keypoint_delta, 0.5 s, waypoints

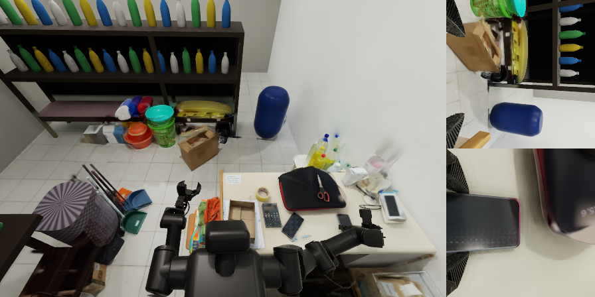R 802 1186 440, 5 86 51, 100 0 -10, 77. L -200 1092 718, 15 26 95, 99 -1 -15, 95. Camera 1186, 1 73 69, 100 -1 0

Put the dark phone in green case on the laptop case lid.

R500499500516499498483499502
